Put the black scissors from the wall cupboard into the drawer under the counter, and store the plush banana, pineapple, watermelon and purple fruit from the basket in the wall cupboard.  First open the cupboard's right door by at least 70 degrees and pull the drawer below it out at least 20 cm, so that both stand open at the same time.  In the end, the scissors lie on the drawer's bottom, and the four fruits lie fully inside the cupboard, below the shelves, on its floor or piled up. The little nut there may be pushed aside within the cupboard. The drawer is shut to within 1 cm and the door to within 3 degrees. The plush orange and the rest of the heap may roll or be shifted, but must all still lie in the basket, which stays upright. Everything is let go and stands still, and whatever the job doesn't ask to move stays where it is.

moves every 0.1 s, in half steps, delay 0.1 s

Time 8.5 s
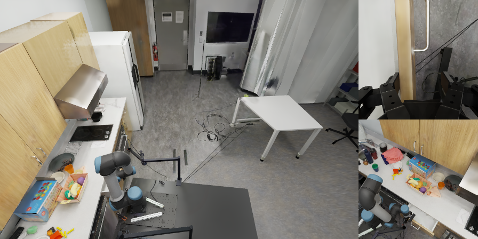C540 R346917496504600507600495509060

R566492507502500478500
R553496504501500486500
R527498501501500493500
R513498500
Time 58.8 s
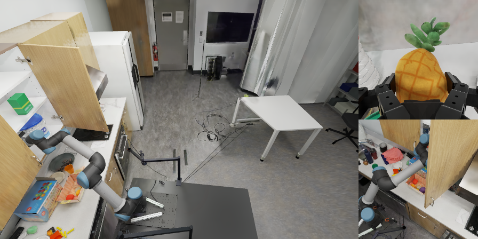C540 R184761470418557502502500600071

R497508498500500497512
R497506498
R496510499
R497508500
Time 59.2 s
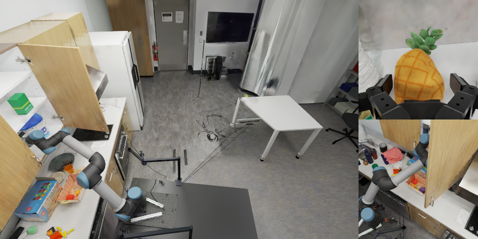C540 R184761470418557502502499600084

R497506500
R498504499
hold
hold
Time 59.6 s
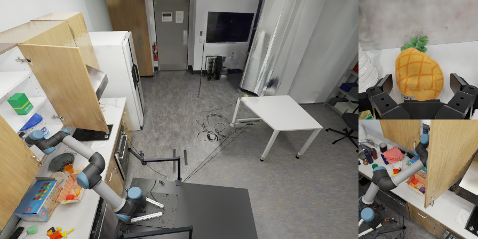C540 R184762470418558502502500600084

hold
hold
R534486502
R570470502
R609458505
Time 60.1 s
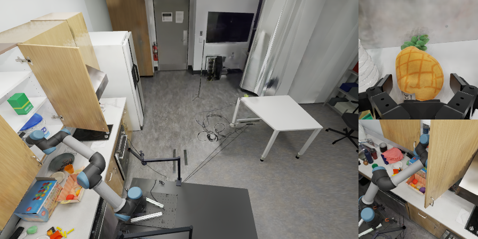C540 R187762470419558502502500600084

R625458507
R647466512500498497500
R658470514
R666474517501498496500
